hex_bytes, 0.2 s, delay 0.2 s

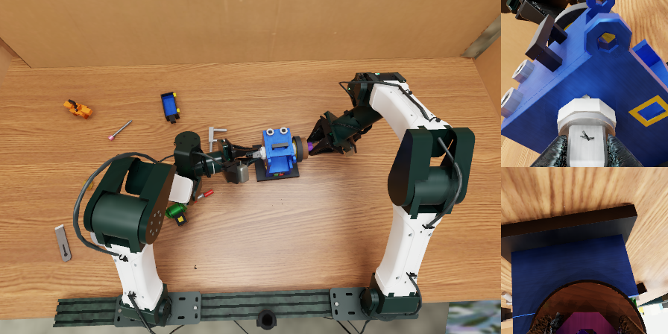R 170 695 331, -67 72 -20, 11 -17 -98, 28. L 13 696 309, 94 16 29, 9 70 -70, 18. Camera 785, 1 93 37, 100 -1 0

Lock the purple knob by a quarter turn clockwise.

8018017F3886807782905800800800800800800FFF
